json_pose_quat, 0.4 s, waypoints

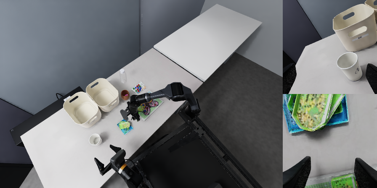R 284 48 56, 2 14 -99, 97 -25 -1, 64. L 180 337 198, 97 18 -18, 8 -87 -48, 100. Camera -7 246 972, 36 -36 -86, -70 -72 1
{"right": {"position": [0.284, 0.048, 0.056], "rotation": [0.046, -0.787, -0.613, -0.051], "gripper": 0.064}, "left": {"position": [0.180, 0.337, 0.198], "rotation": [0.220, -0.759, 0.124, -0.600], "gripper": 0.100}}

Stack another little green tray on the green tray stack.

{"right": {"position": [0.294, -0.033, 0.054], "rotation": [0.056, -0.693, -0.717, -0.047]}}
